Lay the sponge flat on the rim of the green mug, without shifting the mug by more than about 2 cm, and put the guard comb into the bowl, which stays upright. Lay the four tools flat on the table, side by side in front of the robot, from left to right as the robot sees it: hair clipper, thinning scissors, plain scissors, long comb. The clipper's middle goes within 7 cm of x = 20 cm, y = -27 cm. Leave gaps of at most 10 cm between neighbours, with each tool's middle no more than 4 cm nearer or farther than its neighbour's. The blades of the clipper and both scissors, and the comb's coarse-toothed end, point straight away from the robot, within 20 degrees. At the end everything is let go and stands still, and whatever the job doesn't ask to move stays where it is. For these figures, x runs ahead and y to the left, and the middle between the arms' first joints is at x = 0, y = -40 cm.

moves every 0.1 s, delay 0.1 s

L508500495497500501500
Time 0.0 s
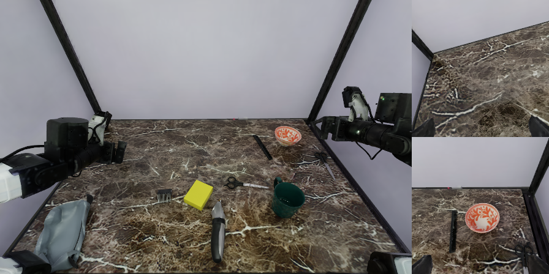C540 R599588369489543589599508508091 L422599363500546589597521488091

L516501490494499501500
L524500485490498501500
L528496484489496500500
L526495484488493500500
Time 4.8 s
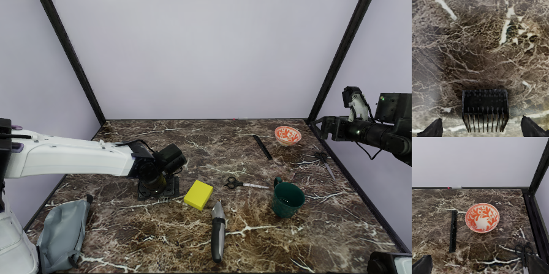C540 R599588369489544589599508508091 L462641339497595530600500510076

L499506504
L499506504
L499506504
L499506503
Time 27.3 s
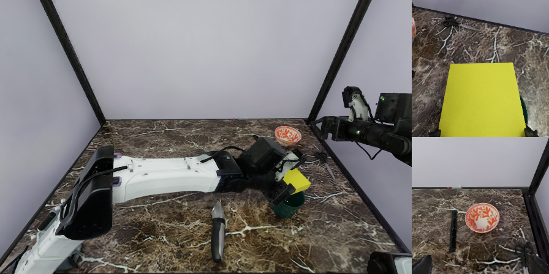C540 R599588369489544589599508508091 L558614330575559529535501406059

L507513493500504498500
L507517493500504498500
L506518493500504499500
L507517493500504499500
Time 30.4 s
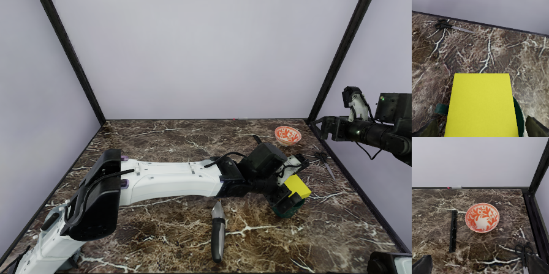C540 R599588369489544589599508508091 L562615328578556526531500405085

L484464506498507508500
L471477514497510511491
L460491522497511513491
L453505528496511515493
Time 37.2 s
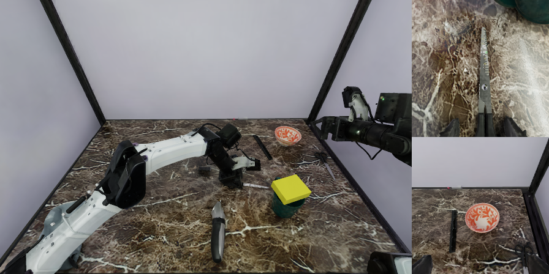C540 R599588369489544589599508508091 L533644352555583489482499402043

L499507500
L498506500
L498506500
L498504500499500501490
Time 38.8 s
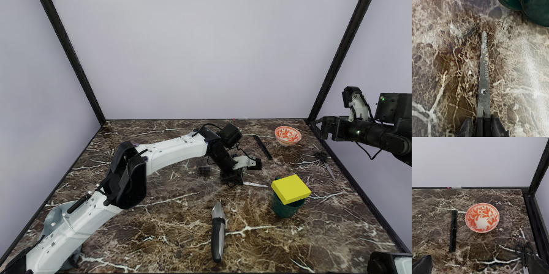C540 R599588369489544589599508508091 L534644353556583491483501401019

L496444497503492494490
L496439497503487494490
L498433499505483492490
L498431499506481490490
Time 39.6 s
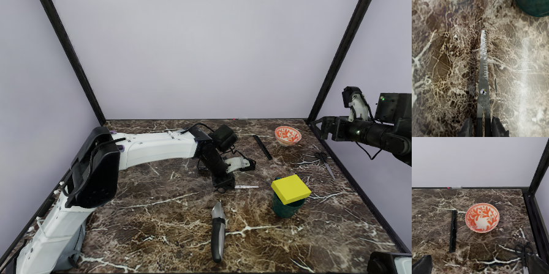C540 R599588369489544589599508508091 L522637344547588500510495401019

L489447496508472489490
L488449495509471488490
L487449495510469488490
L486451495510468487490
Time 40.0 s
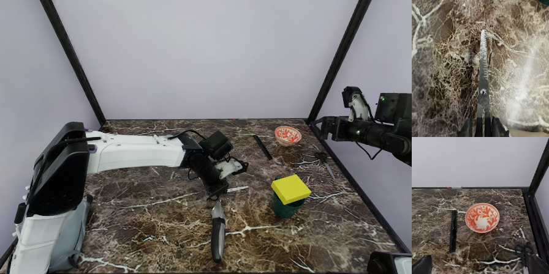C540 R599588369489544589599508508091 L513635337541591512534497406019

L485452496510468487490
L484454496510467486490
L483457496510467487490
L481459494510467487490
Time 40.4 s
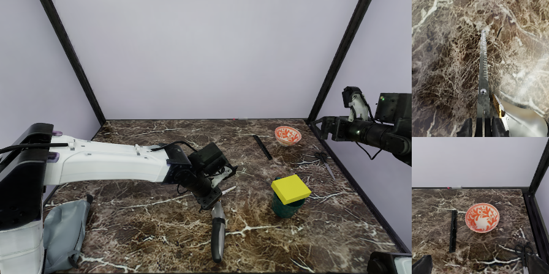C540 R599588369489544589599508508091 L505633330533591526558502419019

L481461494509467487490
L478464492509466487490
L475467492508466488490
L472472490508465490490
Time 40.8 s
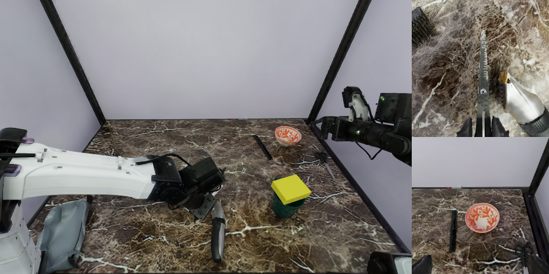C540 R599588369489544589599508508091 L497631324525589539578505438019

L470476489507465491490
L469483490507465492490
L468489490507466492490
L472495493507467492490
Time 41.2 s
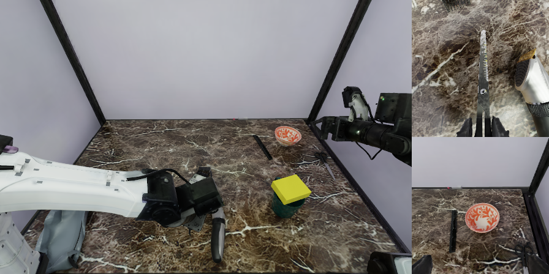C540 R599588369489544589599508508091 L489631318512587547593506464019

L477499496507469492490
L485501501507472492490
L490507504506476494490
L493511506505483496490
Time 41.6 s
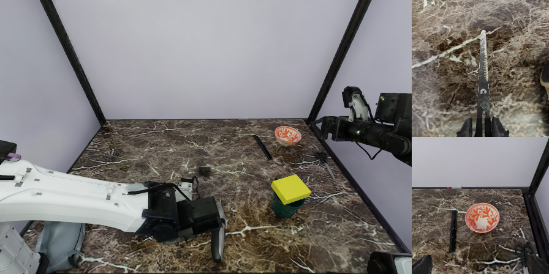C540 R599588369489544589599508508091 L483634315502586551599504490019

L496509506505489496490
L500499506505494495490
L501498506505497495490
L503498507505498495490
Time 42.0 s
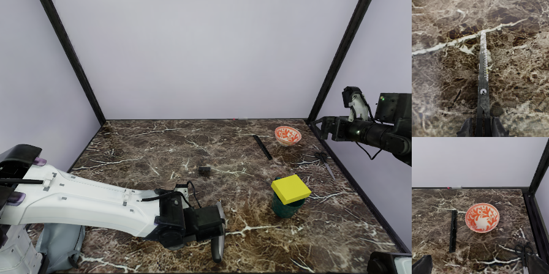C540 R599588369489544589599508508091 L480640314495586551600505501019

L504498507505499496490
L505499507505500496490
L506498507505500495490
L505498507505500495490
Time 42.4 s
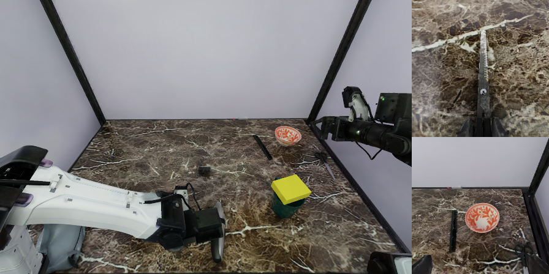C540 R599588369489544589599508508091 L480642314494586551600506502019

L505498507505500495490
L506497507505500496490
L506497506504500496490
L505497506504500496490
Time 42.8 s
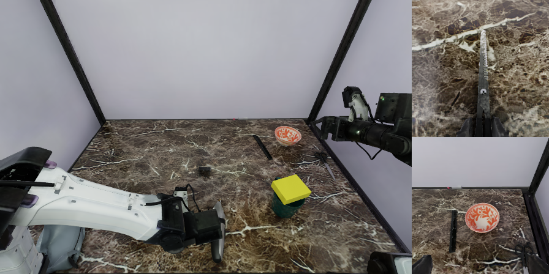C540 R599588369489544589599508508091 L480644315494585553600505502019

L505496505503500496490
L505495504502500496490
L505495504502500496490
L505495504502500496490
L505495504502500496490
L504495504502500496490
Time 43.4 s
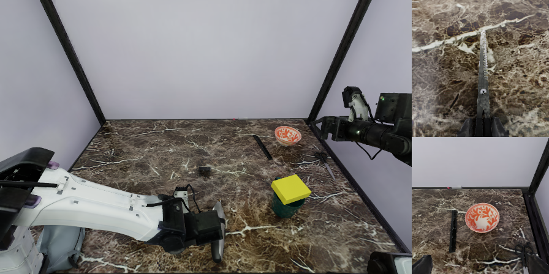C540 R599588369489544589599508508091 L480644315495584553600505502019

L503495503502500497490
L502495503502500497490
L501495502
L500496502
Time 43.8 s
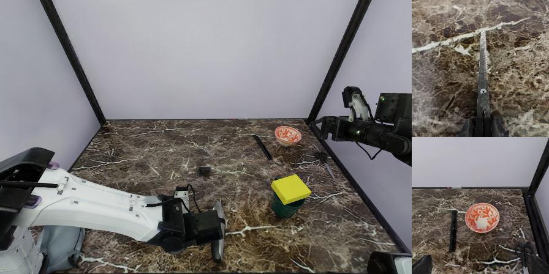C540 R599588369489544589599508508091 L481644316496584554600503502018

L500495501
L500495501
L501496501
L500496501
L501496501
L501496500
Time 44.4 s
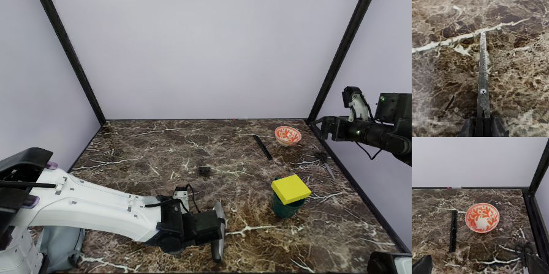C540 R599588369489544589599508508091 L481644316497584555600501502018

L500497500
hold
hold
hold
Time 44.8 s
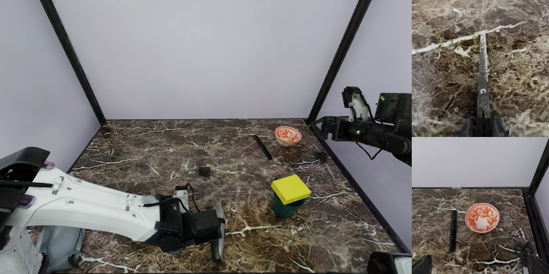C540 R599588369489544589599508508091 L481643316498583555600501503018

hold
L500500500500500501514
L500500500500500501514
L501500500500500500513
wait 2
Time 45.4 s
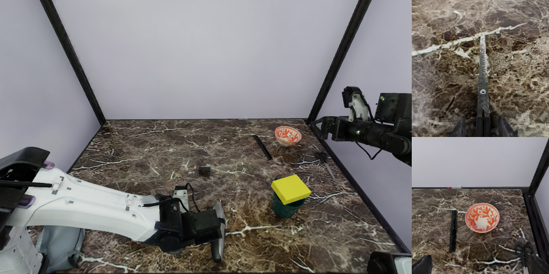C540 R599588369489544589599508508091 L481643316498583556600501503031

hold
L501492500
L501484500
L503471499494501500500
L504461499489502499500
L509459496483503499511
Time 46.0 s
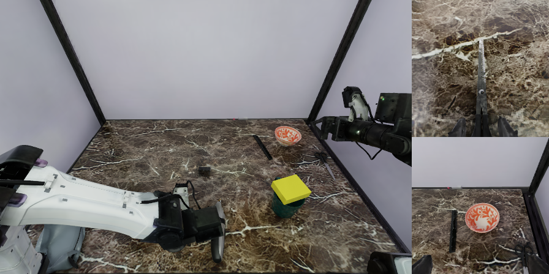C540 R599588369489544589599508508091 L483638316499583555600500502031

L509464493479504500511
L511475488477505502519
L513484483477506504513
L515494481477506505519
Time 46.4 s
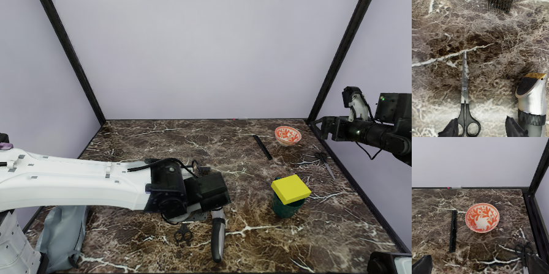C540 R599588369489544589599508508091 L489623318505590544600494501049

L517504481477505506512
L517512482477505507516
L517513483478504507509
L518512483479504506506
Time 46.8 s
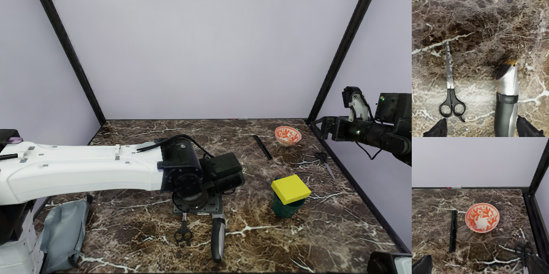C540 R599588369489544589599508508091 L496618315506595530600494498070

L517512483480504505500
L511514485483503505500
L508515486484502505500
L507515487485502505500
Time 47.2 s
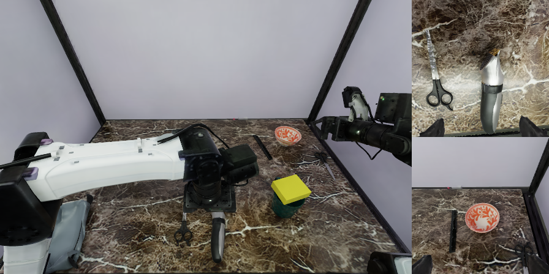C540 R599588369489544589599508508091 L503617313506598518600495495073

L508515488486502504500
L507515490488502503500
L505515490489502504500
L506514491489501503500
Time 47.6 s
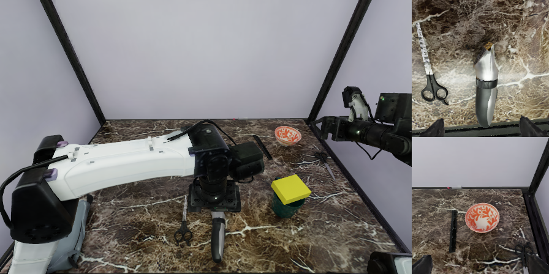C540 R599588369489544589599508508091 L505617312505599512600495495073

L509514491489501503500
L508515491489501503500
L504516491490501504500
L501516491491501504500
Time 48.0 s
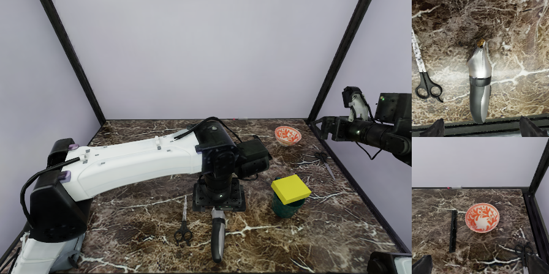C540 R599588369489544589599508508091 L508617312506600508600495494073

L498515492492501504500
L499514493493501503500
L500514494493500502500
L501514495494500502500
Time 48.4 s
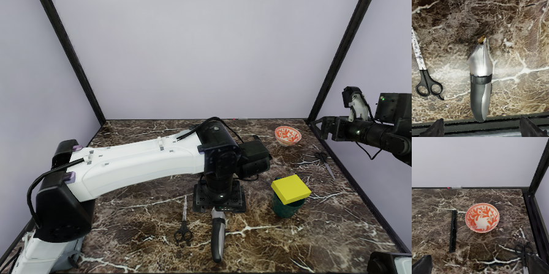C540 R599588369489544589599508508091 L508617311504600506600496494073

L501513495495500502500
L500510496496500502500
L500504497
hold
